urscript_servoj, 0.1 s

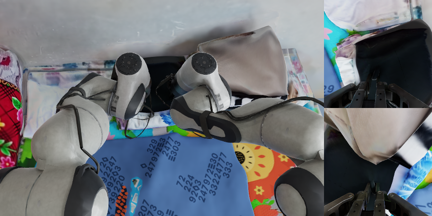R joints 7 47 19 -84 -16 148 89, 748 11 116, 29 18 -94, -81 -48 -34, 15. L joints -1 40 -14 -93 16 150 -100, 745 124 117, 30 -6 -95, 92 -22 31, 15. Camera 120 83 1106, 51 -2 -86, -5 -100 0
servoj([0.1236, 0.8263, 0.3292, -1.4593, -0.2783, 2.5864, 1.5554]) # right
rq_move(211) # right
servoj([-0.0241, 0.7048, -0.2527, -1.6255, 0.2823, 2.6107, -1.7476]) # left
rq_move(210) # left

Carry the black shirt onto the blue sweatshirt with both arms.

servoj([0.1270, 0.8189, 0.3338, -1.4664, -0.2664, 2.5728, 1.5734]) # right
rq_move(255) # right
servoj([-0.0045, 0.6746, -0.2602, -1.6612, 0.2727, 2.5963, -1.7317]) # left
rq_move(255) # left
